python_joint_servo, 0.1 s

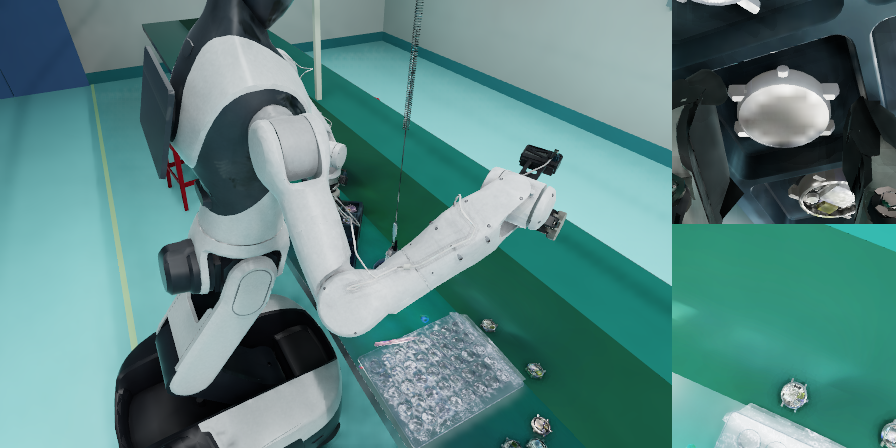R joints -84 -38 121 -106 -20 -25 73, 453 -440 361, 73 32 -60, 40 -92 0, 120. L joints 16 -55 27 -101 -96 47 29, 275 155 20, 0 0 -100, 59 -81 0, 43. Camera -228 -853 886, 36 69 -62, 88 -47 0
right.servo_j([-1.471, -0.669, 2.116, -1.859, -0.355, -0.437, 1.271])
right.gripper.move(0.120)
left.servo_j([0.272, -0.952, 0.463, -1.755, -1.680, 0.827, 0.511])
left.gripper.move(0.043)

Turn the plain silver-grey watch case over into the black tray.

left.servo_j([0.237, -0.969, 0.511, -1.752, -1.701, 0.795, 0.503])
left.gripper.move(0.030)
